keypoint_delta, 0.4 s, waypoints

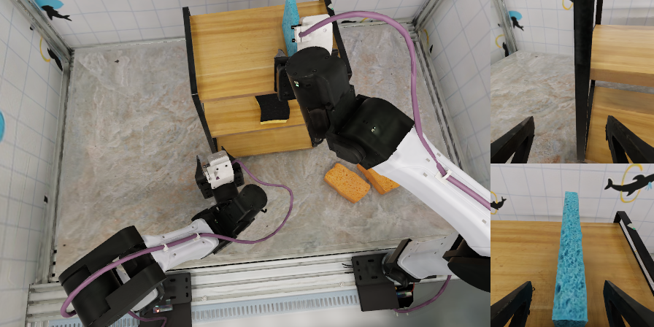R 88 488 373, -13 38 92, 99 -2 15, 59. L -91 733 264, -36 16 92, 93 1 36, 61. Camera 873, -1 95 32, 100 1 0

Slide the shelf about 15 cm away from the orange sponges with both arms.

R517505434499495503508494503 L500500500496500498504500502
